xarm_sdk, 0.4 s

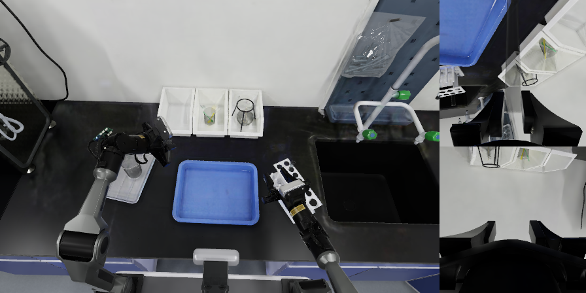R 324 -195 275, 91 39 -9, -40 92 -3, 45. L 424 161 291, 52 -50 -69, 82 52 24, 19. Camera -88 -5 1052, 55 0 -83, 2 -100 2
right.set_servo_cartesian([324.4, -194.6, 274.7, -160.3, 84.5, -136.9])
right.set_gripper_position(446)
left.set_servo_cartesian([423.6, 160.7, 291.2, 160.9, 42.7, 109.2])
left.set_gripper_position(189)

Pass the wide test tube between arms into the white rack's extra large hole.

right.set_servo_cartesian([332.3, -154.2, 303.1, -140.8, 86.4, -108.1])
right.set_gripper_position(437)
left.set_servo_cartesian([407.8, 108.9, 307.2, 163.6, 47.3, 108.5])
left.set_gripper_position(62)
